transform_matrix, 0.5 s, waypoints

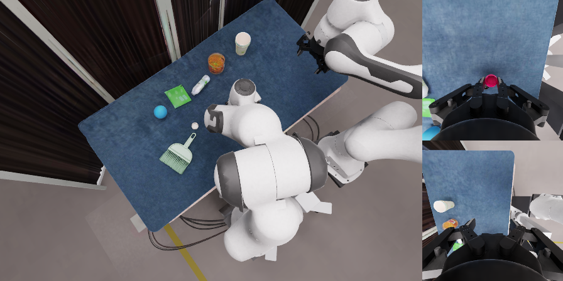R 336 -251 316, 1 0 -100, -100 -2 -1, 85. L 379 26 59, 0 0 -100, -100 2 0, 30. Camera 157 336 1144, 18 -15 -97, -60 -80 1
right matrix: 0.023 -1.000 0.013 0.336 -1.000 -0.023 -0.004 -0.251 0.004 -0.013 -1.000 0.316; gripper: 0.085
left matrix: -0.017 -1.000 0.001 0.379 -1.000 0.017 0.001 0.026 -0.001 -0.001 -1.000 0.059; gripper: 0.030

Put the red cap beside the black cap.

left matrix: -0.017 -1.000 0.000 0.393 -1.000 0.017 0.003 0.019 -0.003 0.000 -1.000 0.036; gripper: 0.000
